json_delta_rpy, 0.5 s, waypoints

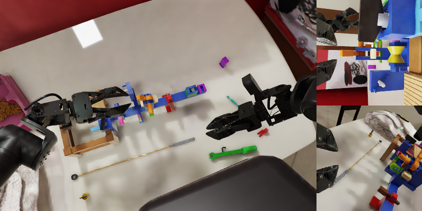R 212 -170 150, 1 84 -55, 61 -44 -66, 28. L 387 55 227, -3 -94 -33, 100 -3 -1, 29. Camera 168 29 942, 23 -8 -97, -33 -94 0

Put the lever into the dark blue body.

{"right": {"position": {"x": -55.8, "y": -62.3, "z": -29.8}, "rotation": {"roll": -25.6, "pitch": -10.3, "yaw": 22.5}}, "left": {"position": {"x": 0.2, "y": 0.2, "z": 0.1}, "grip": 0.32}}
